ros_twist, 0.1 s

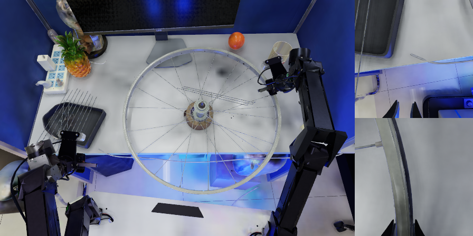R 533 -306 82, 34 17 -93, 44 -90 0, 13. L 178 351 117, 50 -1 -87, -3 -100 -1, 11. Camera 12 -14 886, 40 7 -91, 11 -99 -2

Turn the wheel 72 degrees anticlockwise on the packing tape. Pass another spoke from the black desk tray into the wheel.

right_twist: {linear: {x: 0.000, y: 0.000, z: 0.000}, angular: {x: 0.00, y: 0.00, z: 0.00}}
right_gripper: {position: 0.000}
left_twist: {linear: {x: -0.004, y: 0.048, z: -0.025}, angular: {x: 0.00, y: 0.05, z: -0.08}}
left_gripper: {position: 0.010}
